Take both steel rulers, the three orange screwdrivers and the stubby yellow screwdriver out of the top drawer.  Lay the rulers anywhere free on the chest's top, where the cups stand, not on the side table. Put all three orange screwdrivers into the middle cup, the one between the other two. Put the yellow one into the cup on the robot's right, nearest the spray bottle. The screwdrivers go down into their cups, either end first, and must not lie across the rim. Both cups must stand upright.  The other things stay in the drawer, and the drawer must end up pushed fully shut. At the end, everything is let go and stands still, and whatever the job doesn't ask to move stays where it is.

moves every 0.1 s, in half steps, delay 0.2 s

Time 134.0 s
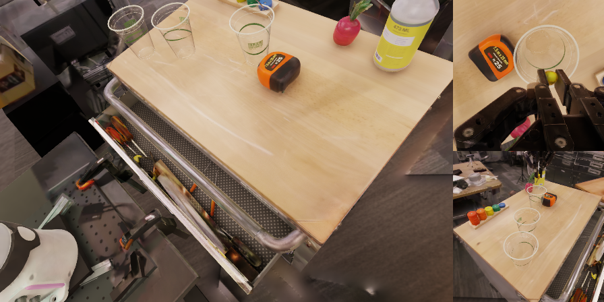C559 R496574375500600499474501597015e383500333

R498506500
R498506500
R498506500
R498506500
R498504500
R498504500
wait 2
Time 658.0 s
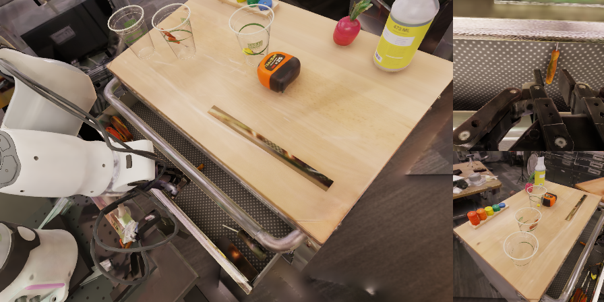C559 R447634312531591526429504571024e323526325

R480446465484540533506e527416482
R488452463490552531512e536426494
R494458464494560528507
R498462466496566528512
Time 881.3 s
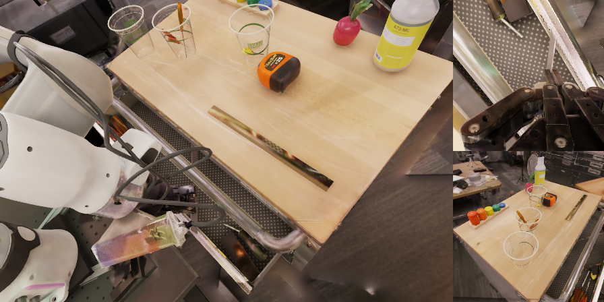C559 R456627290528596507406529483002e334532334

R476462496473504512497
R474456502471504512497
R474454500471504510497
R476448500469504510497e450504463
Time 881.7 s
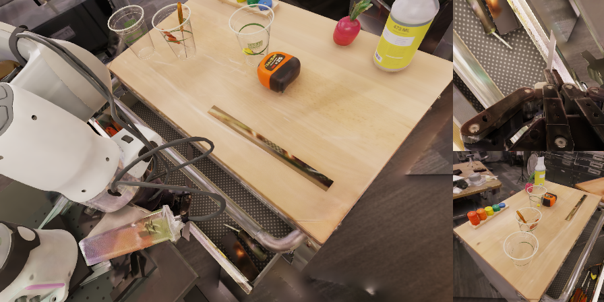C559 R453623286521598495404520481002e332532333

R474444500468506508497e454506463
R474440502468506508497
R474436504466506508497
R474428506464504506497
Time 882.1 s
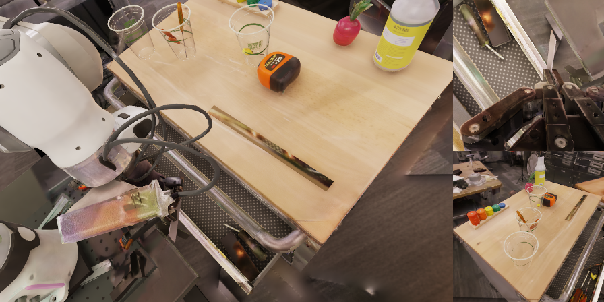C559 R449615284516596476403511480002e325532328

R478420505460504505497e462520468
R478410507460502503497e462518468
R479402509460502501497
R475394510466500498497
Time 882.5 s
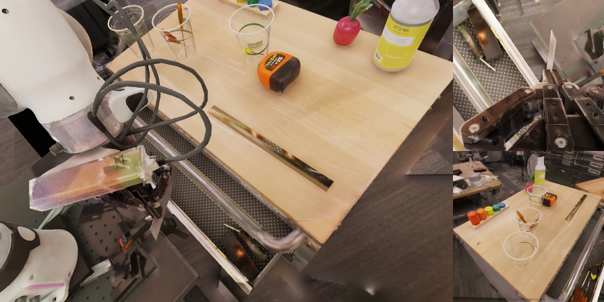C559 R447605283512591460402504480002e321533324

R474384508472500496497e463502460
R475382514494504498497e478470467
R475384524516510503497
R476414534532516506497
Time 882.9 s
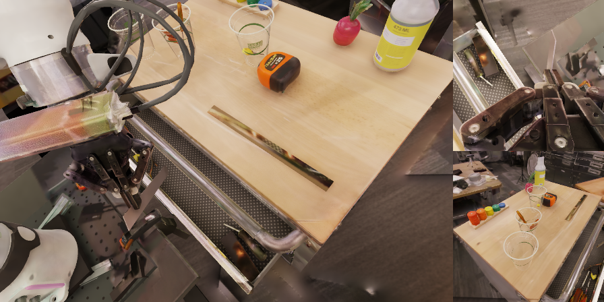C559 R444587282513582444402501478002e317534321

R478440539539520508497
R485472541539522510497e530418504
R487490543539526512497e534418506
R487504549541528511497
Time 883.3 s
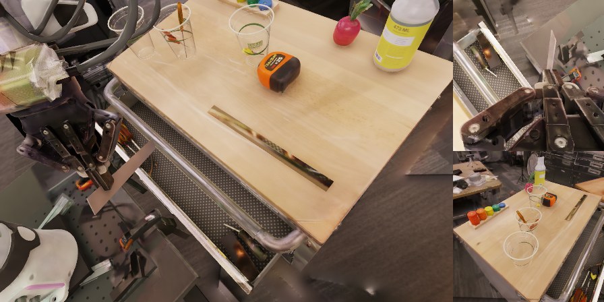C559 R442576286510589455401504485002e317529319

R488512557543528513497
R490520565545530511497
R491522571545530511497
R489530577543532511497
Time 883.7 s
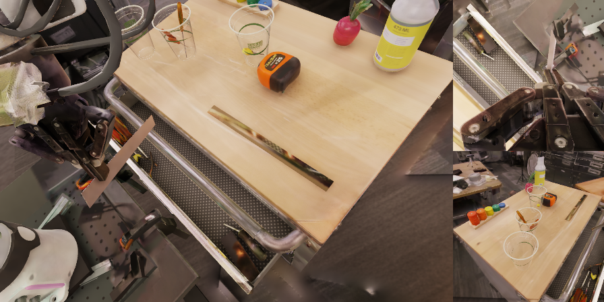C559 R440575289504595470400503497002e320522320

R487536583541534511497
R488542587539536512497e524468506
R488546589537538514497e523474509
R490550587535538514497
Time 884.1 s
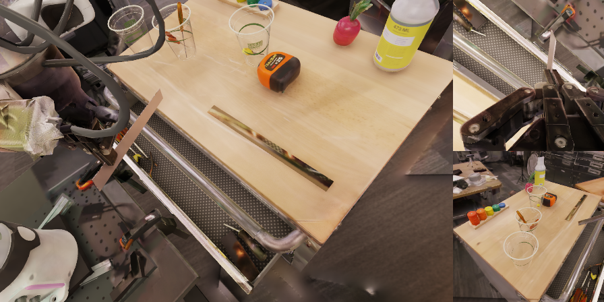C559 R440579298499599489401500512002e323517320

R491554583533538514497
R496554588531532514497
R498556594529528516497
R502550588523522515497
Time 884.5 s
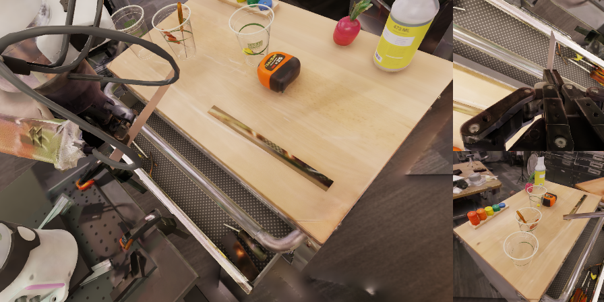C559 R439585309495600506405493529002e325516322

R508548592523520515497
R518544597523518515497
R522540595521518513497e551464519
R528540596521518513497e562462522
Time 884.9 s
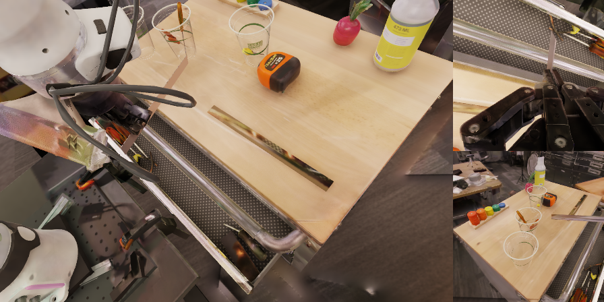C559 R439592320491598517409485538002e328514323

R532542600523518515497
R530536588519514513497
R534534588519512515497
R536530588517510517497
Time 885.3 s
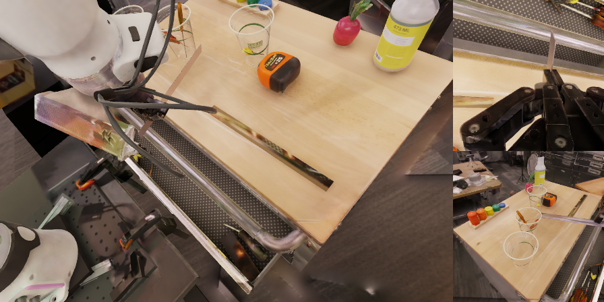C559 R443598331488596527413477543002e334512327

R542530590517508519497
R542526588517508517497
R537520576515506515497
R529516570515506513497
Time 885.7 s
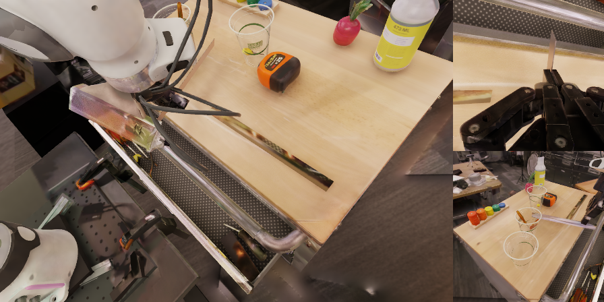C559 R448603339484593532416470546002e344509331

R520512565513504513497
R516512561513504511497
R512510555511504509497
R509508552511504509497
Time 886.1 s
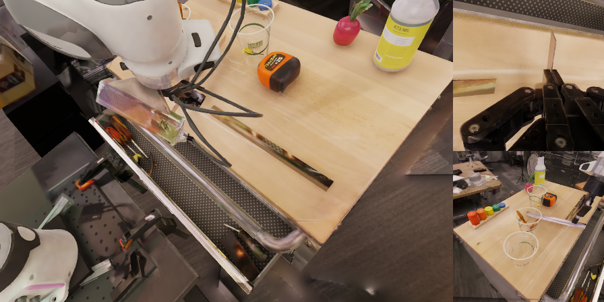C559 R453606346479591536419463546002e354507334

R505504546510504507497
R501506542508502507497
R499508542508502505497
R499510542508502505497
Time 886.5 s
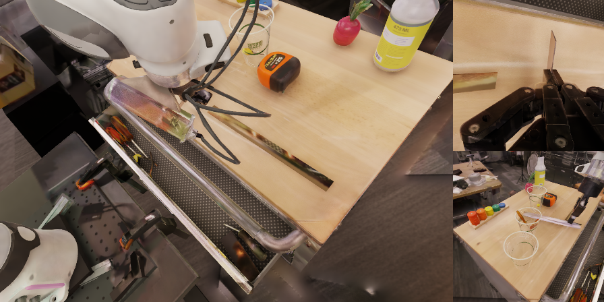C559 R455608348478590538420461546002e358507335

R499510540508502503497
R498506534506502504497
R498502530506502504497
R500500530506502504497
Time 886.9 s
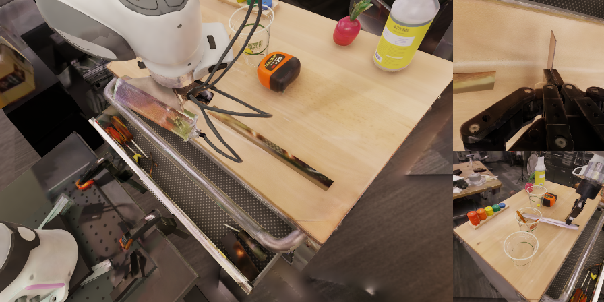C559 R455609350477589538420460545002e359507336

R500498528506502502497
R498498528506502502497e506490496
R498498524506502502497
R497498518
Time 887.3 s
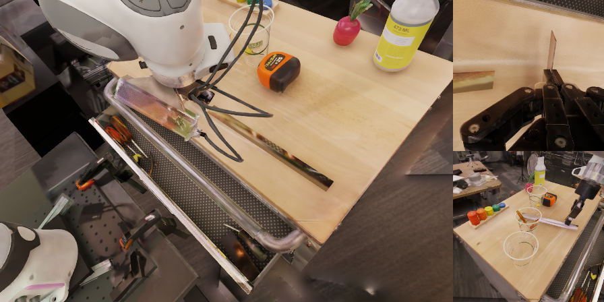C559 R455609351477589539421460545002e359507336

R499498510
hold
hold
hold
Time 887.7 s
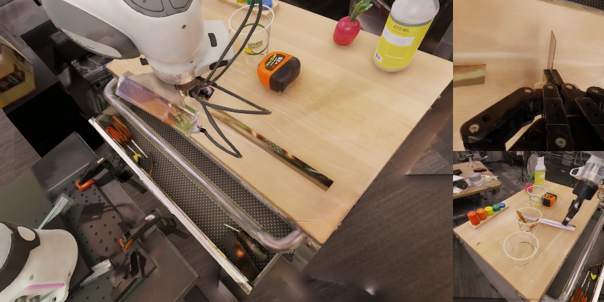C559 R454609354477588541421458545002e360506335

hold
R500502496
R500502496
R500502496
R500502496
R500502496
R500502496
R500502496
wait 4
R500506498
R500510498
R500512500
R502514500
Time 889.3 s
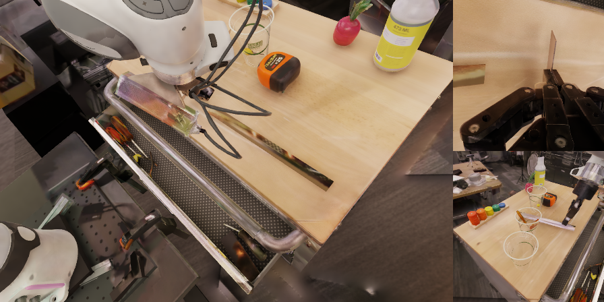C559 R454609354476588542422458545002e360506335

R504514500
R504514500
R506510500
R506508500
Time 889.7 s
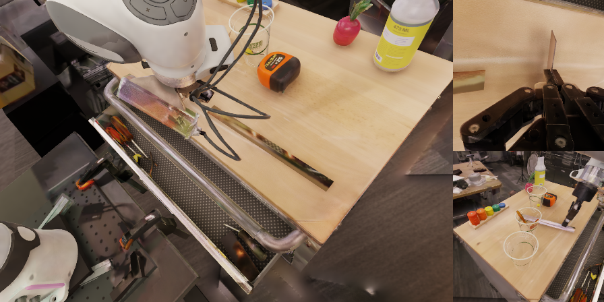C559 R454611354476588541422457545002e360506335

R506504500
R506504498
R506504498
R506504498
R504504498
R504502500
